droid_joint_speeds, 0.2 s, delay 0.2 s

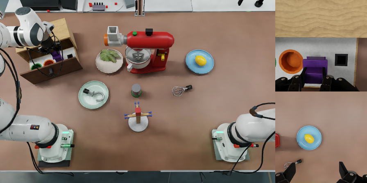R joints -3 1 8 -87 -3 85 6, 543 -491 489, -3 -7 -100, -1 -100 7, 89. L joints -4 10 8 -132 3 141 -18, 524 577 125, -1 4 -100, 34 -94 -4, 35. Camera -106 22 1058, 36 1 -93, 0 -100 -1

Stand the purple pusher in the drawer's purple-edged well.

[0.00, 0.00, 0.00, 0.00, 0.00, 0.00, 0.00, 0.00, -0.01, 0.00, 0.01, 0.01, 0.02, -0.01, -0.01, 1.00]
